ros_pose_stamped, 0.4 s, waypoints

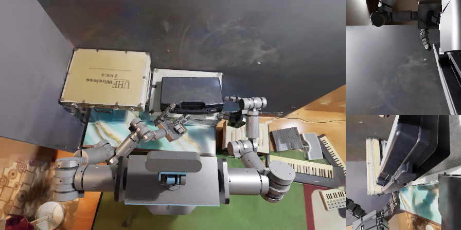R 475 -339 316, 40 92 -1, 65 -28 71, 122, tips -103 -15 160, -181 -145 144, -160 -170 145, -51 -80 43, -35 -101 41. L 389 -45 414, 62 -59 51, -21 -76 -61, 164, tips -105 6 160, -202 185 113, -177 207 118, -47 84 41, -28 104 41. Camera -13 3 1482, 34 0 -94, 2 -100 1
right_pose: {position: {x: 0.4754, y: -0.3395, z: 0.3160}, orientation: {x: -0.400, y: -0.587, z: -0.692, w: 0.129}}
right_gripper: {position: 0.1224}
right_thumb: {thumb_x: -0.1033, thumb_y: -0.0148, thumb_z: 0.1604}
right_index: {index_x: -0.1808, index_y: -0.1452, index_z: 0.1440}
right_middle: {middle_x: -0.1602, middle_y: -0.1699, middle_z: 0.1453}
right_ring: {ring_x: -0.0509, ring_y: -0.0797, ring_z: 0.0433}
right_little: {little_x: -0.0347, little_y: -0.1012, little_z: 0.0414}
left_pose: {position: {x: 0.3893, y: -0.0453, z: 0.4143}, orientation: {x: -0.351, y: 0.346, z: -0.870, w: 0.017}}
left_gripper: {position: 0.1639}
left_thumb: {thumb_x: -0.1048, thumb_y: 0.0065, thumb_z: 0.1600}
left_index: {index_x: -0.2024, index_y: 0.1847, index_z: 0.1130}
left_middle: {middle_x: -0.1774, middle_y: 0.2071, middle_z: 0.1183}
left_ring: {ring_x: -0.0467, ring_y: 0.0837, ring_z: 0.0407}
left_little: {little_x: -0.0285, little_y: 0.1036, little_z: 0.0408}

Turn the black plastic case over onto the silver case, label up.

right_pose: {position: {x: 0.4828, y: -0.3144, z: 0.3140}, orientation: {x: -0.397, y: -0.589, z: -0.692, w: 0.129}}
right_gripper: {position: 0.1205}
right_thumb: {thumb_x: -0.1031, thumb_y: -0.0139, thumb_z: 0.1606}
right_ring: {ring_x: -0.0509, ring_y: -0.0797, ring_z: 0.0431}
right_little: {little_x: -0.0350, little_y: -0.1014, little_z: 0.0403}
left_pose: {position: {x: 0.3901, y: -0.0446, z: 0.4144}, orientation: {x: -0.351, y: 0.347, z: -0.870, w: 0.018}}
left_gripper: {position: 0.1621}
left_thumb: {thumb_x: -0.1049, thumb_y: 0.0062, thumb_z: 0.1601}
left_index: {index_x: -0.2015, index_y: 0.1840, index_z: 0.1146}
left_ring: {ring_x: -0.0471, ring_y: 0.0840, ring_z: 0.0394}
left_little: {little_x: -0.0290, little_y: 0.1039, little_z: 0.0393}
